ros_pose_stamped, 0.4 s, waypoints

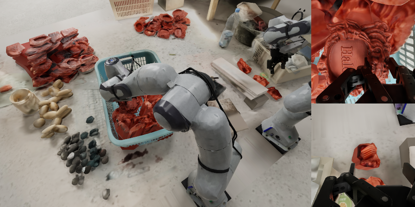R 251 -537 199, -58 0 -81, 13 99 -9, 87. L 617 452 141, 0 1 -100, 45 89 1, 40. Camera -19 605 1035, 48 -30 -82, -53 -85 0
right_pose: {position: {x: 0.2508, y: -0.5366, z: 0.1989}, orientation: {x: -0.074, y: -0.950, z: 0.026, w: 0.303}}
right_gripper: {position: 0.0874}
left_pose: {position: {x: 0.6170, y: 0.4522, z: 0.1407}, orientation: {x: -0.233, y: -0.973, z: -0.004, w: 0.002}}
left_gripper: {position: 0.0396}

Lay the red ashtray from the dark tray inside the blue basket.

right_gripper: {position: 0.0880}
left_pose: {position: {x: 0.6172, y: 0.4531, z: 0.1407}, orientation: {x: -0.233, y: -0.973, z: -0.004, w: 0.002}}
left_gripper: {position: 0.0617}
